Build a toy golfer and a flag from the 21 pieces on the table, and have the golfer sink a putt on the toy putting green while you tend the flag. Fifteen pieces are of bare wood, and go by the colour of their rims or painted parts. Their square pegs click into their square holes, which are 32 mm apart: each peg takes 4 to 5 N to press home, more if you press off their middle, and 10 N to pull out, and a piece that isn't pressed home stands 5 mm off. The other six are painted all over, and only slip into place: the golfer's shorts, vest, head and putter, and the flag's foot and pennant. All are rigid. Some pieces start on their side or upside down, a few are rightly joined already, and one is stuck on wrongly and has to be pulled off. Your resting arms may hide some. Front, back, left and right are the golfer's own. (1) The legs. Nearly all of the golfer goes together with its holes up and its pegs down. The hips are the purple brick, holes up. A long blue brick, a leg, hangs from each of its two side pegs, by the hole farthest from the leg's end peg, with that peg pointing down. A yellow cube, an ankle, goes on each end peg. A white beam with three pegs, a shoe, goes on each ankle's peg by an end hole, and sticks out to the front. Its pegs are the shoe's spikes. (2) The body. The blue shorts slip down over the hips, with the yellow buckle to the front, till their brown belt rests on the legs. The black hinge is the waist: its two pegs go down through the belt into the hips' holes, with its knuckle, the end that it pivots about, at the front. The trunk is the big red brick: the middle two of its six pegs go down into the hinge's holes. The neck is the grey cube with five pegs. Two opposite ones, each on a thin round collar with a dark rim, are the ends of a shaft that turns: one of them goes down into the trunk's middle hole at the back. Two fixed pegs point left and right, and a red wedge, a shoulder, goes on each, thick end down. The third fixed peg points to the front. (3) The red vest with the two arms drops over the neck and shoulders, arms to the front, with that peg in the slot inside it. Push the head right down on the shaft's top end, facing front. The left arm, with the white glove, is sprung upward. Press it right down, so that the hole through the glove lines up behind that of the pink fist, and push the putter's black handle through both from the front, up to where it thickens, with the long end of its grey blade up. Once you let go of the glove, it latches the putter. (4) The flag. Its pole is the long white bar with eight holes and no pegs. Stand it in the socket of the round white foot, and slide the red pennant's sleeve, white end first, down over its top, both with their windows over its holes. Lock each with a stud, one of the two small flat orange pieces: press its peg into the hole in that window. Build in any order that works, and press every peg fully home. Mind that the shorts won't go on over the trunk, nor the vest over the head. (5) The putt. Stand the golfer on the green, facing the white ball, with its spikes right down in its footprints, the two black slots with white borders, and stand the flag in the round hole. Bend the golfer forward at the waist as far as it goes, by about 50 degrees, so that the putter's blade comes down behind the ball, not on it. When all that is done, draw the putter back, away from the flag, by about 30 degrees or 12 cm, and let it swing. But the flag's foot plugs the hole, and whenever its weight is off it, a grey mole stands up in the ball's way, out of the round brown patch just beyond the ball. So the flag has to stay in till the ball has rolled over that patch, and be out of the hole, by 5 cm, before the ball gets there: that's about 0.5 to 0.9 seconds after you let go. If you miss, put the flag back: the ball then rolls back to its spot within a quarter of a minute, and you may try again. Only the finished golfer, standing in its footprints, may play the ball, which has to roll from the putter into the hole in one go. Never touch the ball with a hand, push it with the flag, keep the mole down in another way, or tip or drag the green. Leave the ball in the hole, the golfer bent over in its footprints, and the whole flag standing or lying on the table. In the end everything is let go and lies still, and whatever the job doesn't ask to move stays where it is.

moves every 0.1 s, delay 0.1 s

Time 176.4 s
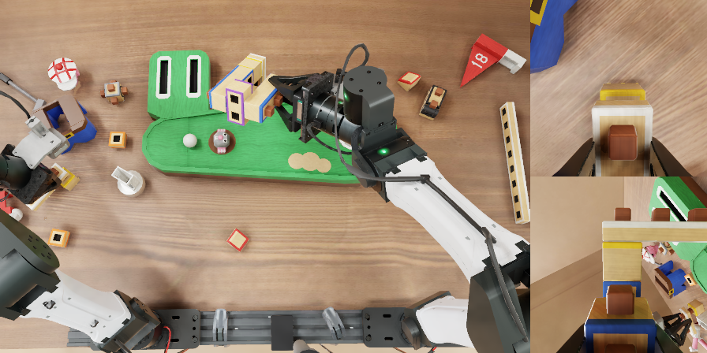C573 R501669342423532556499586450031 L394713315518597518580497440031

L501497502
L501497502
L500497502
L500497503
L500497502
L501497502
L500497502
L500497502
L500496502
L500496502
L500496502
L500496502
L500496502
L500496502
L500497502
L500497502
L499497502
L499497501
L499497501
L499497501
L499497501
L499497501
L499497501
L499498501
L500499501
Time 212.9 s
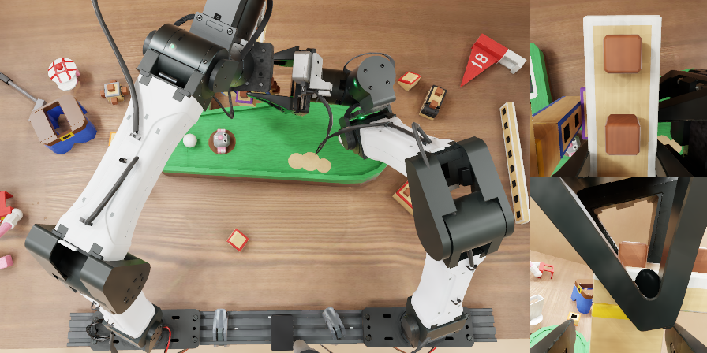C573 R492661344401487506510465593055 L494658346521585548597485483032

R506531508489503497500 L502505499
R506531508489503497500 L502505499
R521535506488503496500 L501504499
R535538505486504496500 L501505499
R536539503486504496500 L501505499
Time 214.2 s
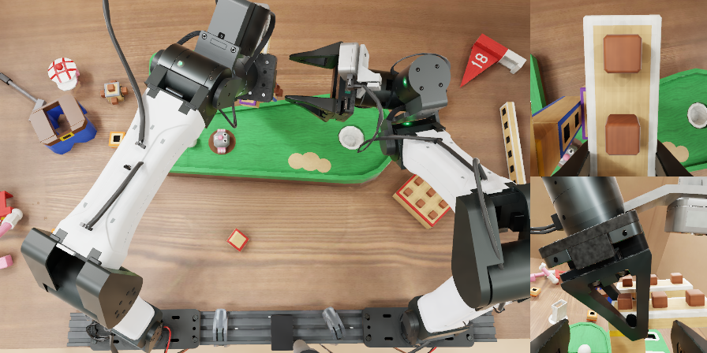C573 R509653338401493510511483598062 L495662346524581554597487477032

R524518501465508497507 L496498489521512510490
R520516512467510498500 L496504488520513512490
R514526521470509498500 L495502491518511511490
R512531526473509498500 L495498492516509509490
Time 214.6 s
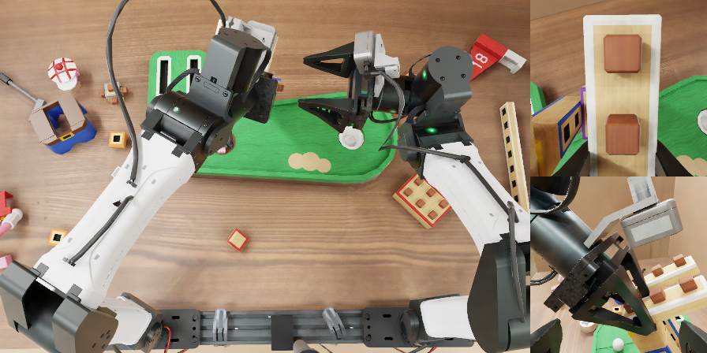C573 R513648335401499515514511598070 L496665343527569568593500463031

R511536526474509498500 L495494493515508508490
R511539527474509498500 L497493493514508507490
R511541527473509497500 L497493494514507507490
R511543527473509497500 L498493494514507506490
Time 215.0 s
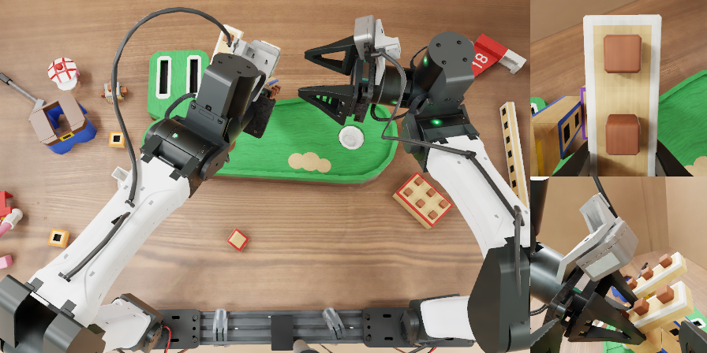C573 R513647337401502517517525595070 L496667342529561573590509457031

R511545528474509497500 L498494494513507506490
R511546528473509497500 L498494493513507506490
R511547528469510496500 L500496492517510507490
R511546527465511495500 L501498490520513508490
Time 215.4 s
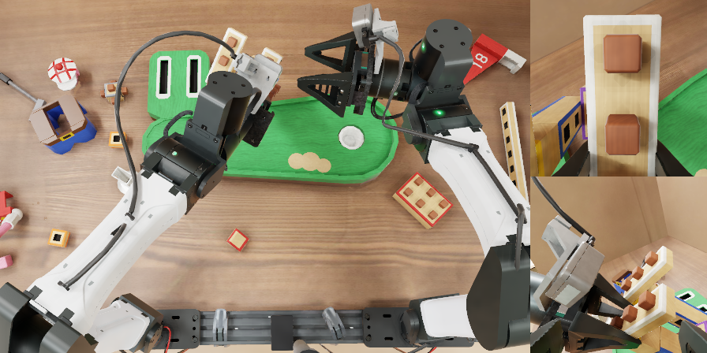C573 R513648340402506519520538590070 L496668342531555578587517453031

R511545526464511494500 L500501489521513510490
R512544525465511494500 L500502489521514511490
R512545522465511494500 L499502490522514511490
R512546520464511494500 L498502491522514511490
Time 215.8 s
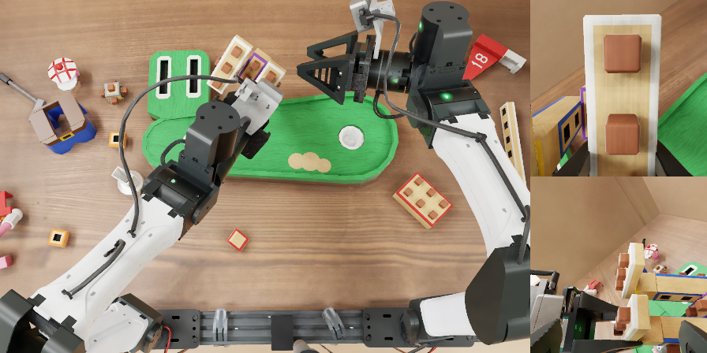C573 R514649343404517523528562573070 L496672340538538584579535449031

R512546517464511493500 L500508491521514512490
R512546514464511493500 L501514492519514513490
R513546511465511492500 L502514490520515513490
R514546509464510492500 L503515489520515513490
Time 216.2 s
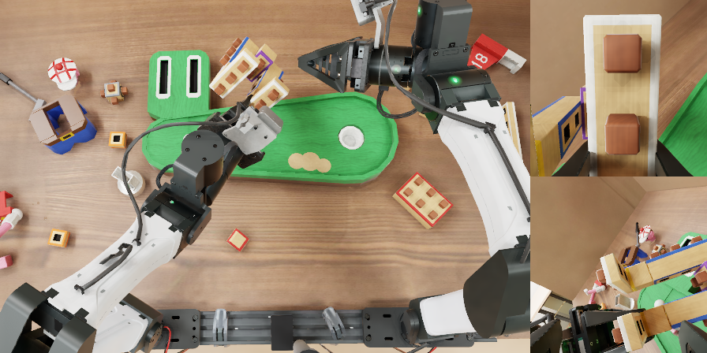C573 R515650343406526523535576554070 L496674338545523586571550450031

R514545506464510492500 L503511491513511511490
R514544504465510492500 L503505494507508509490
R515543500465510491500 L503497497505505505490
R515541498464509491500 L501494498504503502490
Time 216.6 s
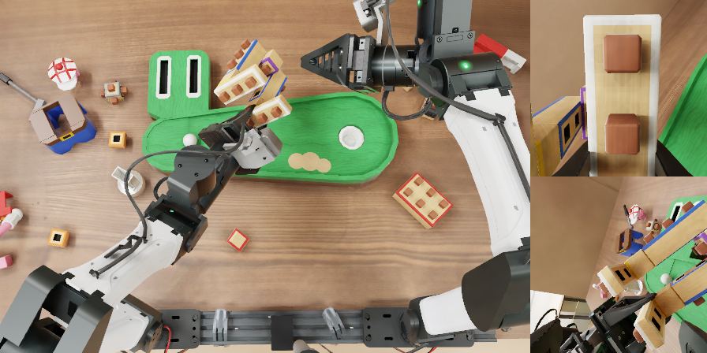C573 R517650339410539520543586526070 L497678336552518584560562449031

R515540496465509490500 L500494498504502501490
R514539495465509490500 L500494498504502501490
R511541498465508490500 L500494499504502501490
R507542502465508489500 L500493499503502501490
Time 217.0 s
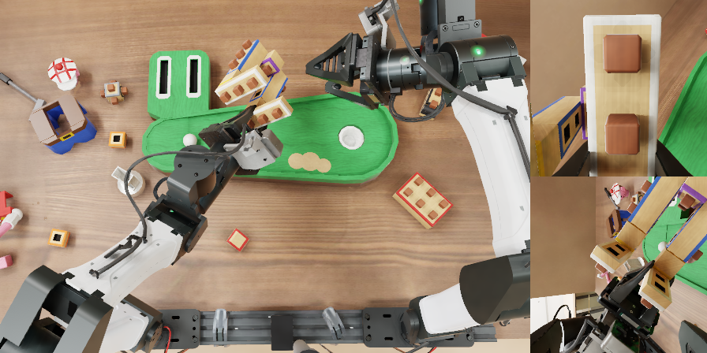C573 R519650334414549514549587502070 L497678335552518583560562449031

R501549513464508489500 L500493499503501500490
R497555521464508489500 L500492499504501500490
R494562526464509489500 L500491499504501500490
R492566525465509488500 L500491498504501500490
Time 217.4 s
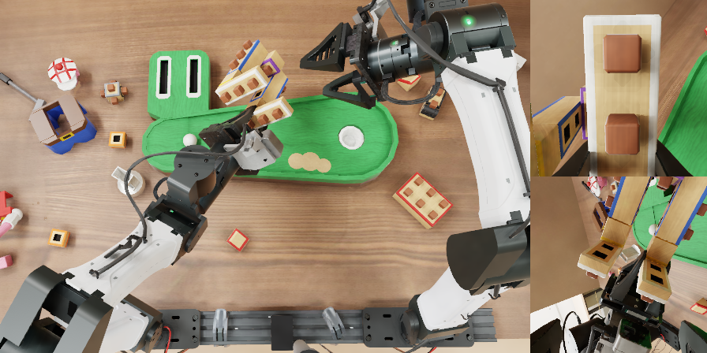C573 R516653338419558505555580476070 L497678335552518583559562449031

R497558516472507490500 L500491498504501500490
R496555510477506491500 L500491498504501500490
R496553506480505493500 L501490498504501500490
R493554506481505493500 L501490498504501500490
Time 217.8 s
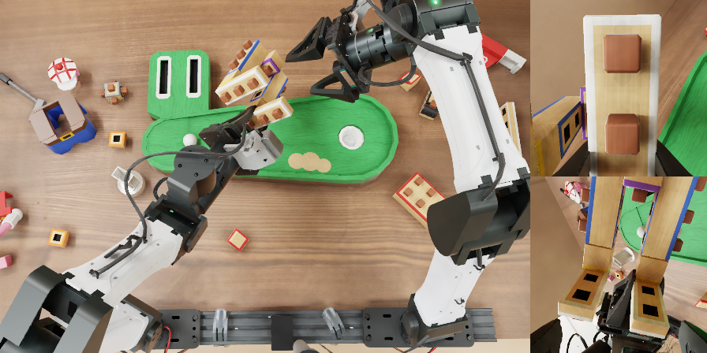C573 R511659342422562500558573464070 L497678335552518583559562449031

R497554505482504493500 L500491498504501500490
R499554502483504493500 L500490499504501500490
R500554501484503494500 L500490498504501499490
R500555498483503494500 L500490498504501499490
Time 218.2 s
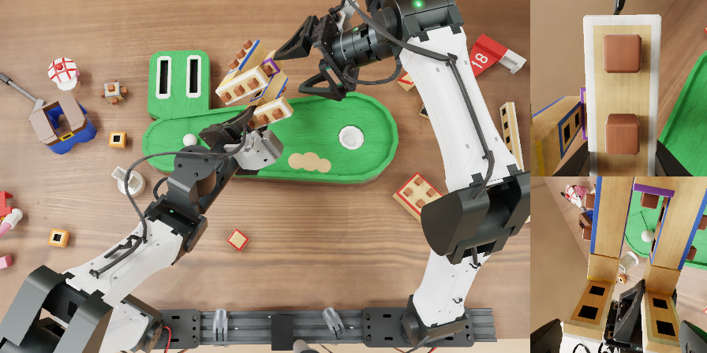C573 R508660343422562501557573463070 L497678335552518583559563449031

R501553497483503494500 L501491498503501499490
R501551497484503494500 L501492498503501500490
R502550496485502494500 L500491498503501500490
R502549495485502493500 L500491498503501499490
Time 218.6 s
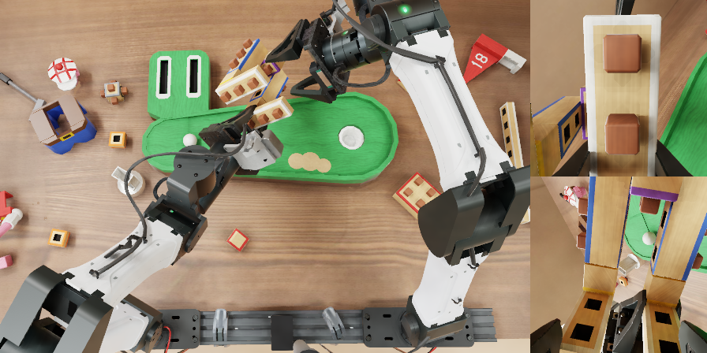C573 R504663343421562501557573462070 L497678335552517583559563450031

R504547495486502493500 L500491498503501499490
R507545496486502494500 L501491498503501500490
R510544496486502494500 L501491498503501500490
R510543497486502494500 L500491498503501499490
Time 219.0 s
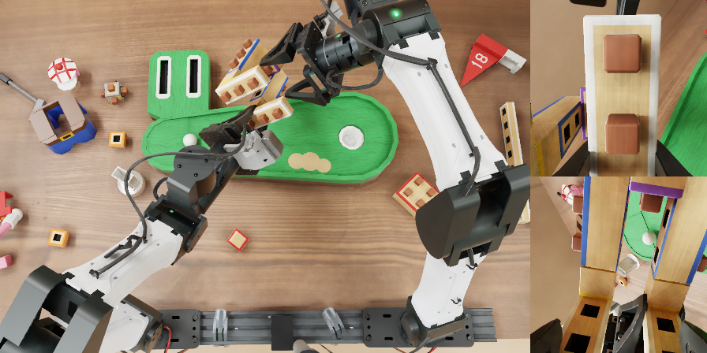C573 R503664343422562500557572462070 L497678335552517583559563450031

R510543497487502494500 L500491498503501499490
R510543497487502494500 L500492498503501500490
R511543497486502494500 L501491498503501500490
R511542496486502494500 L501491498503501499490
R510542497487502494500 L500491498503501499490
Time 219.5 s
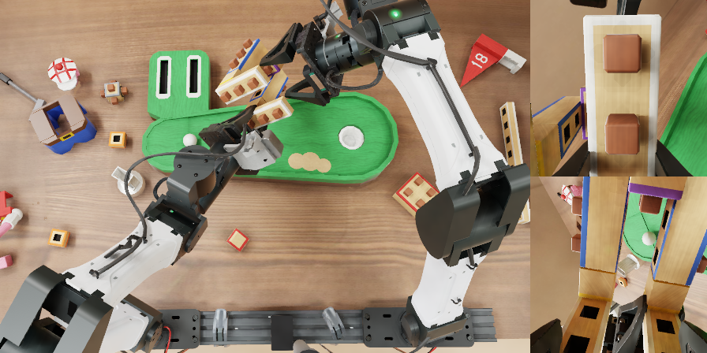C573 R503665343422562501557572461070 L497678335552517583559563450031

R511542497486502494500 L500491498503501500490
R511542496486502494500 L501491498503501499490
R510542497487502494500 L501491498503501499490
R510542497487502494500 L500491498503501499490
R511542496486502494500 L500491498503501499490
R511542496486502494500 L501491498503501500490
R511542496487502494500 L501491498503501500490
R510542496487502494500 L500491498503501499490
R511542496487502494500 L500491498503501499490
R511540497487502494500 L500491498503501499490
R511540496487502494500 L501491498503501499490
R511540497487502494500 L501491498503501500490
R510540497487502494500 L501491498503501499490
R510540497487502494500 L500491498503501499490
R511540497487502494500 L500491498503501499490
R511540497487502494500 L500491498503501499490
R510540497487502494500 L501491498503501499490
R513549495484502493500 L500488498504501499490
R516556494482503491500 L500485498505501499490
R517562494480503491500 L500483498506501499490
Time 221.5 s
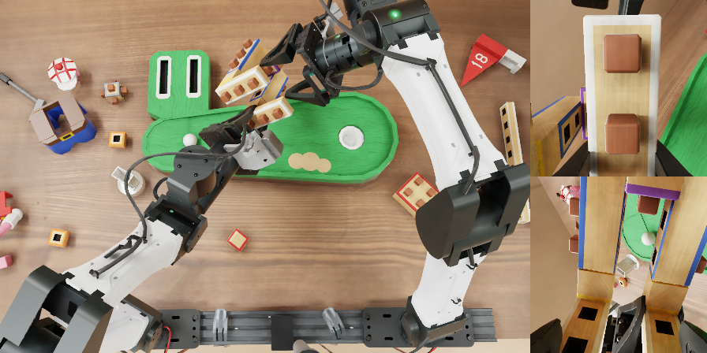C573 R503665343422562500557572461070 L497678335552517583559563450031

R517559494481503491500 L500484498506501499490
R514551495483502492500 L501487498505501499490
R512545496485502493500 L500490498503501500490
R511542497486502494500 L500492498
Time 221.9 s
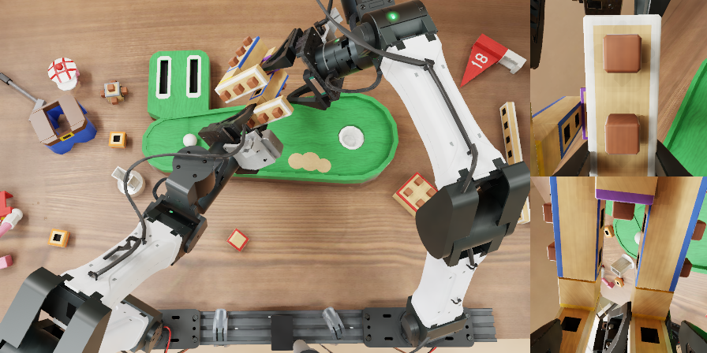C573 R503667342423564499558570459070 L497676335552516584559564451031

R510539499488502495500 L501493498
R510536499489502495500 L501493498
R509533499489502496500 L501495498502501500490
R508531500490502496500 L500496499
R508531500490502496500 L500496499
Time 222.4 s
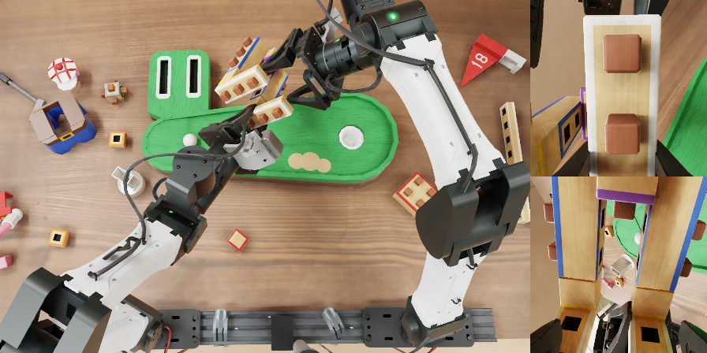C573 R503667342423564499558570459070 L497677335552516584559563451031

R509531499490501496500 L501496498
R509531499490501496500 L501496498
R509531499490501496500 L501496498
R509531499490501496500 L500496498
R509531499490501496500 L500496498
R509531499490501496500 L501495499
R509531499490501496500 L501495499
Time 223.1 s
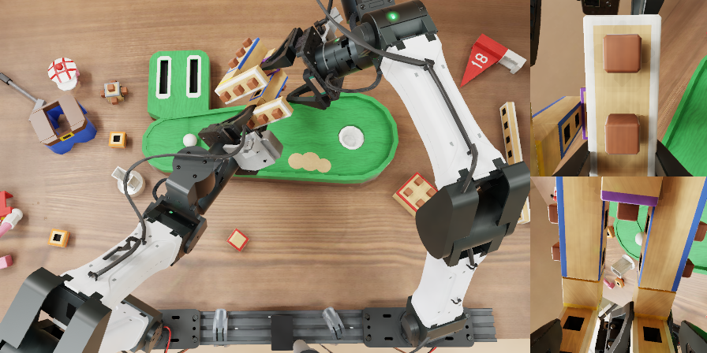C573 R503667342423564499558570459070 L497677335552516584559563450031

R508530498490501496500 L501494499
R505529499491501496500 L501495499
R505525499493501497500 L501494499
R505520499494501497500 L501495499
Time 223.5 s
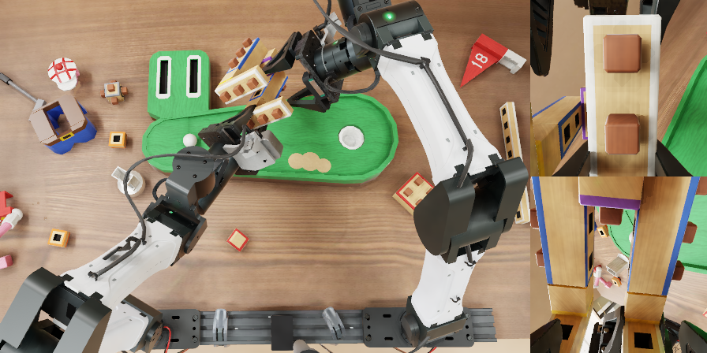C573 R503670342424564497559568456070 L497677335552516584559564450031

R505518499495501498500 L501494499
R505517500495501498500 L501494499
R505517500495501498500 L501494499
R505516500495501498500 L501494499
R505516500495501498500 L501494499
R505516500495501498500 L501495499
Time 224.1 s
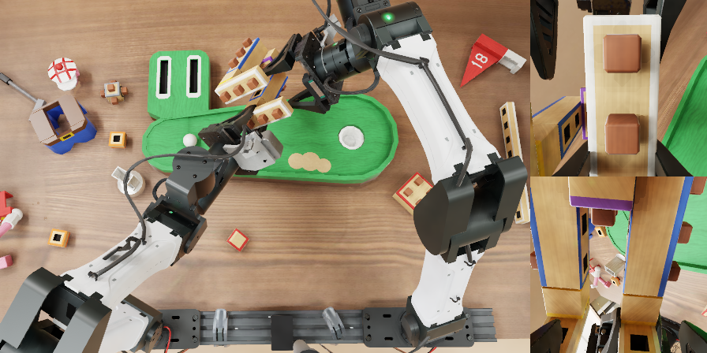C573 R503671342424565496559567456070 L497677335553516583559564450031

R505516500495501498500 L501495499
R505516500495501498500 L501496499
R505515500496501498500 L500496499
R503511500497500498500 L500497499
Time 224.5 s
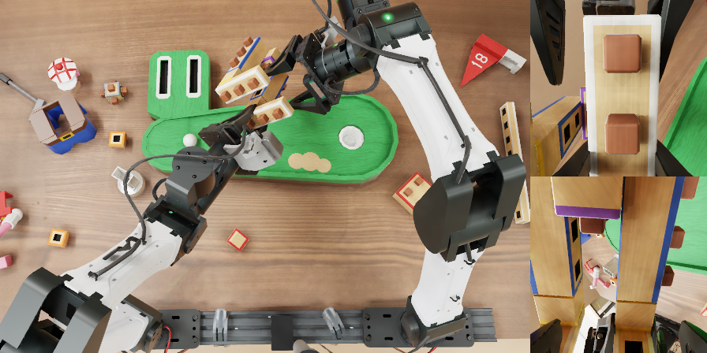C573 R504673342424565495560566454070 L497676335553516583559564451031

R501505499 L500497499
L500497499
L500497499
L500497499
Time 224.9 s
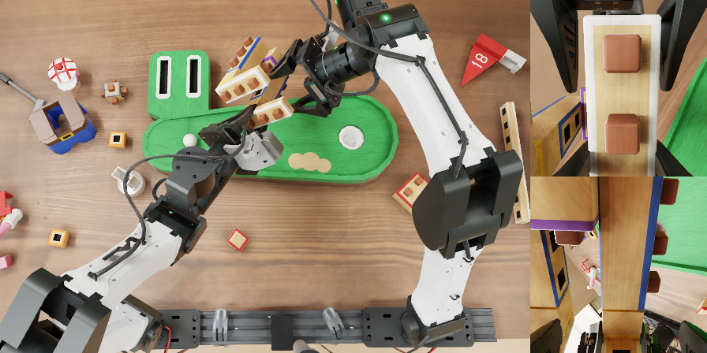C573 R505675341425566494560564453070 L497676335553515583559564451031

L500495500
L500493500501500499490
L500496500
L500500500499500500490
hold
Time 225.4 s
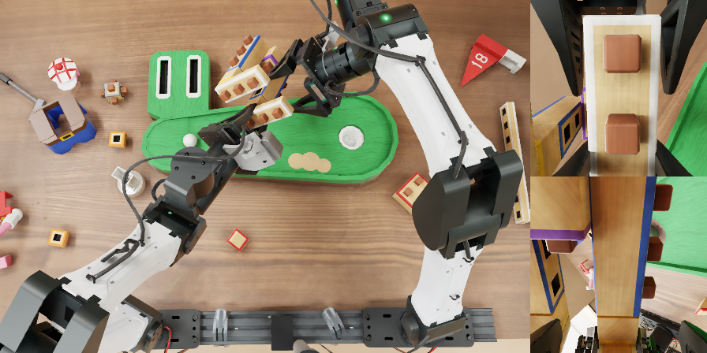C573 R505675341425566494561564453070 L497675335553514583559564451031

hold
hold
hold
hold
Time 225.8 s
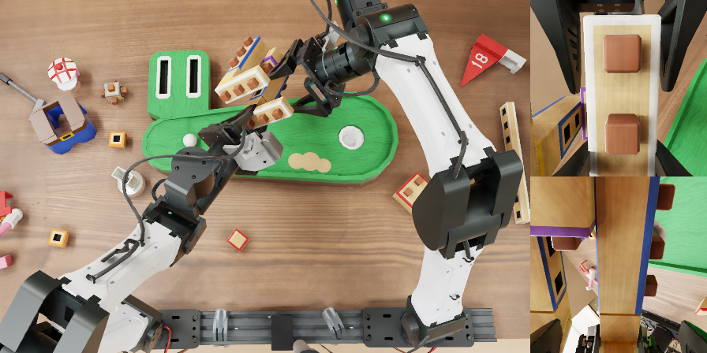C573 R505675341425566494561564453070 L497676335553516583559564451031

L501498501
L501498501
L501498501
L501498501
L501498501
L500498501
L500498501
L501498501
L501498501
L500498501
L500498501
L500498501
L501498501
L501498501
L500498501
L500498501
L500498501
L501498501
L501498501
L501498501
L500496502502500499490
L499494503
L500496501
L501500500500500500490
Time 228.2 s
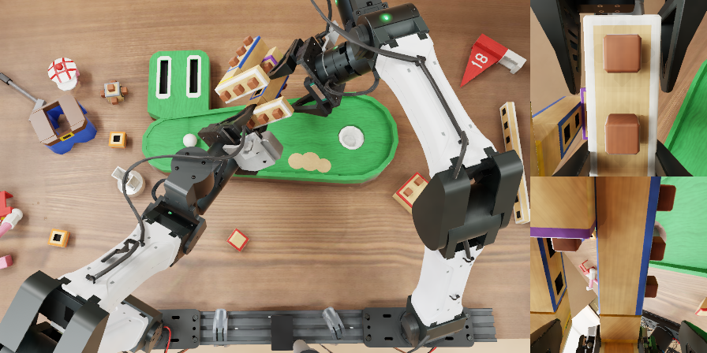C573 R505675342425566494561564453070 L497676335553515583559564451031

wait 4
R495502499500501501500
R491504498501502501500
R491506497
R491507490498502501500
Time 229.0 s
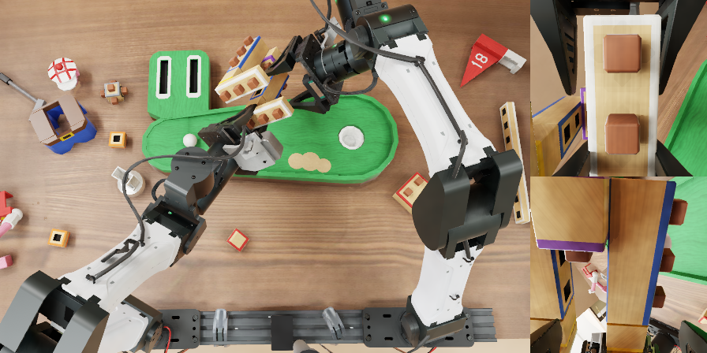C573 R503676343424565496559566454070 L497676335553515583559564451031

R492501490
R497499491498502500500
R501497493
R503498494499502500500
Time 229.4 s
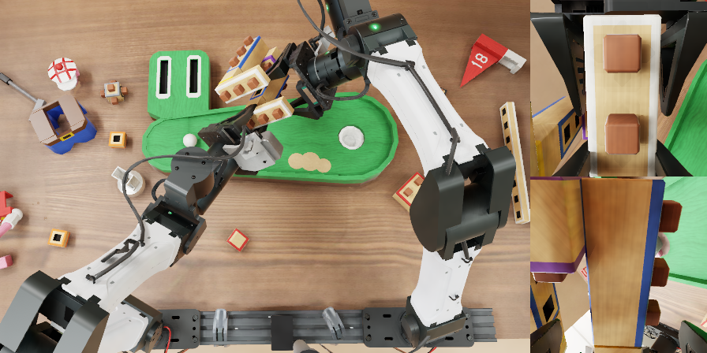C573 R502679343424565496559565452070 L497676335553515583559564451031

R504498494
R503496495
R503495495
R502495495
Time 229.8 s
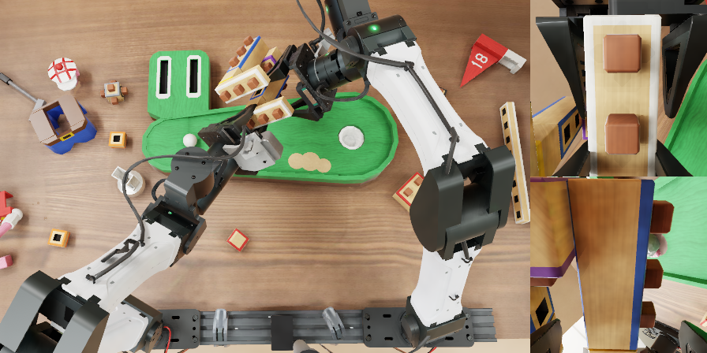C573 R502680342425566495559564451070 L497676335553515583559564451031

R502495495
R502495494
R502495495
R502495495
R502494495
R501494495
R501494495
R502494495
R502494495
R502494495
R502494495
R502494495
R501493496
R501493497
R501493497
R502493497
R502493497
R501493497
R501493496
R501493497
R501493497
R501493497
R497495496
R494497496
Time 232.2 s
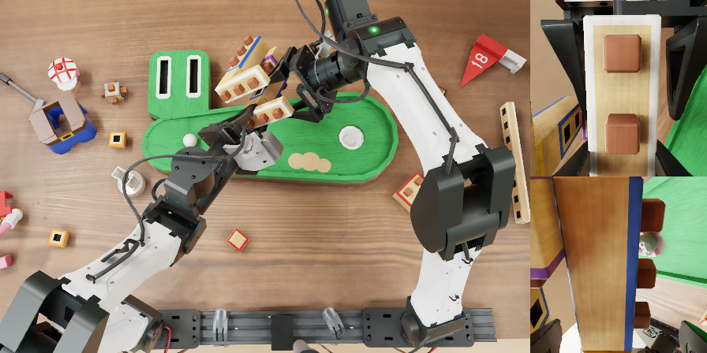C573 R502681342425565495559564450070 L497675335553515583559564451031

R493498495
R493497494
R492498493
R493499495
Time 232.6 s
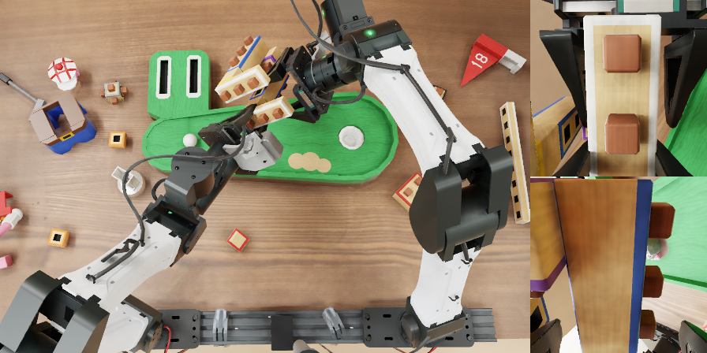C573 R500682342424565496558564450070 L497675335553515583559564451031

R494499494
R495500495
R497501495499500500500
R499500495
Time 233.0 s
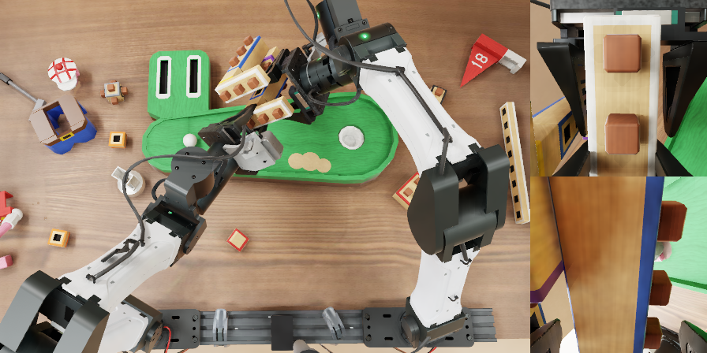C573 R499682342424565496558564450070 L497675335553515583559564451031

R499499495
R499499495
R499499495
R499499495
R499498496
R498497497
R499496498
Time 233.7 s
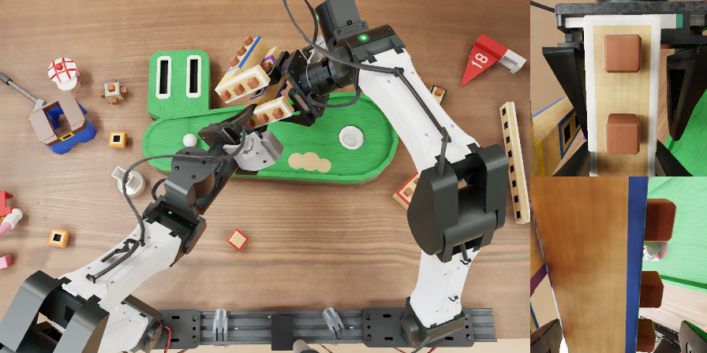C573 R499683341425565495558563449070 L497675335553515583559564451031

R499496498
R499495499
R499495499
R499495499
R499495499
R499495499
R499495499
R499495499
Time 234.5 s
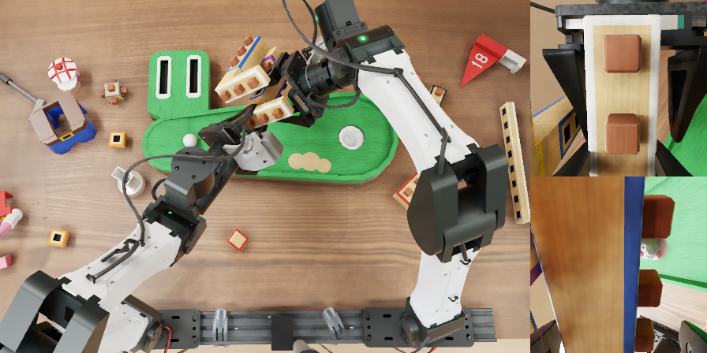C573 R499683341425565495558563449070 L497675335553515583559564451031

R500497500
hold
hold
hold
